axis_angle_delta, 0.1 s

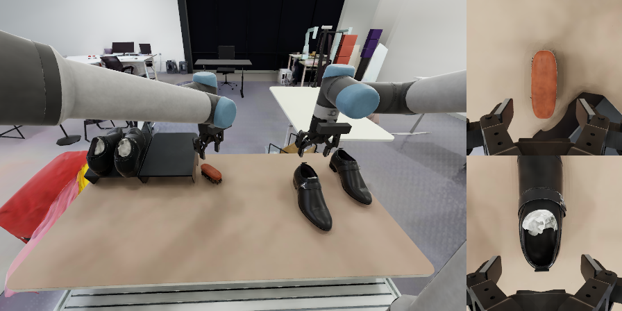R 531 -307 175, 0 0 -100, 0 100 0, 85. L 604 82 136, -1 1 -100, -71 71 1, 66. Camera -21 10 573, 81 -3 -59, -3 -100 1

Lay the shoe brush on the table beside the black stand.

right position: 0.0 0.0 0.0; gripper: 8.5
left position: 0.1 0.0 0.8; rotation: -0.60 -0.77 0.24 0.5; gripper: 6.6
